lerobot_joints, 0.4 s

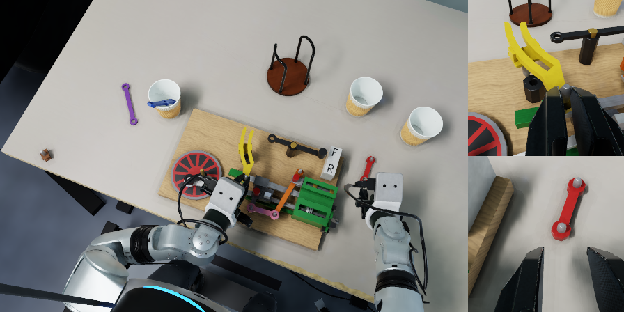R joints -65 -67 79 24 84 16 8, 399 -211 49, 69 28 -67, 38 -92 1, 28. L joints -22 22 -47 -37 -45 37 70, 288 34 108, 94 -7 -34, -8 -100 -1, 7. Camera 61 -52 944, 30 14 -94, 43 -90 0
{"right_j1.pos": -65.0, "right_j2.pos": -67.3, "right_j3.pos": 79.2, "right_j4.pos": 24.2, "right_j5.pos": 84.0, "right_j6.pos": 16.4, "right_j7.pos": 8.2, "right_grip.pos": 34, "left_j1.pos": -22.3, "left_j2.pos": 21.7, "left_j3.pos": -47.4, "left_j4.pos": -36.5, "left_j5.pos": -45.4, "left_j6.pos": 36.9, "left_j7.pos": 69.5, "left_grip.pos": 9}

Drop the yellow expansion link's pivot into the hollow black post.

{"right_j1.pos": -65.0, "right_j2.pos": -67.3, "right_j3.pos": 79.2, "right_j4.pos": 24.2, "right_j5.pos": 84.0, "right_j6.pos": 16.4, "right_j7.pos": 8.2, "right_grip.pos": 34, "left_j1.pos": -21.8, "left_j2.pos": 21.4, "left_j3.pos": -48.1, "left_j4.pos": -37.0, "left_j5.pos": -45.2, "left_j6.pos": 36.2, "left_j7.pos": 69.1, "left_grip.pos": 0}
